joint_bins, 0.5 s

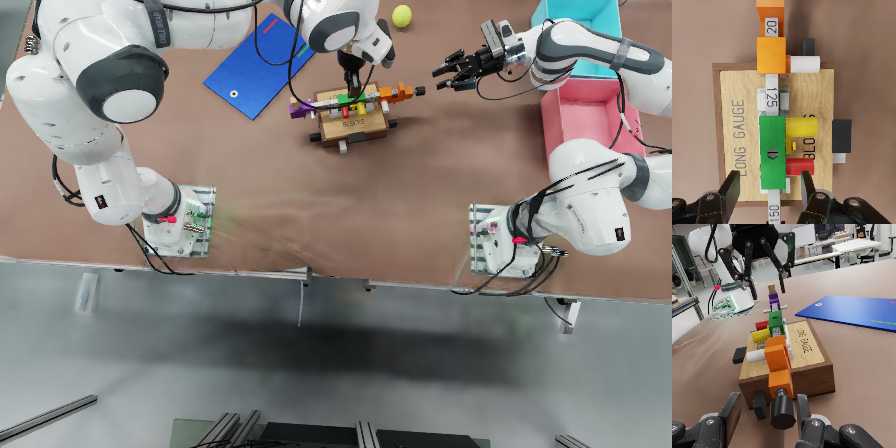R joints -78 77 74 -141 -13 139 -83, 407 -262 159, -24 91 -34, 96 17 -21, 47. L joints -64 18 9 -106 -5 123 22, 344 0 191, 1 0 -100, -97 -24 -1, 51. Camera -246 9 1035, 22 1 -98, 6 -100 0

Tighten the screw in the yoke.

132 147 108 145 145 114 102 139 130 127 125 127 129 128 127 156
